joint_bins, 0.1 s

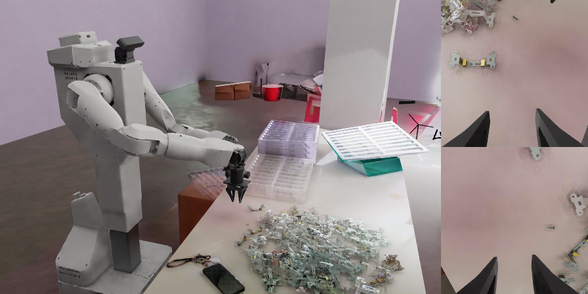R joints -75 -32 94 69 -7 -45 68, 696 -141 103, 1 0 -100, 99 -14 1, 32. L joints 25 25 -34 -89 6 44 42, 646 24 100, 36 -63 -69, -86 -51 1, 42. Torso joints -305. Base. Camera 1124 -1619 912, -30 89 -34, 95 32 0

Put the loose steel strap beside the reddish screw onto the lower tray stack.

128 128 128 128 128 128 128 88 128 128 128 128 128 128 128 122 128 132 127 128
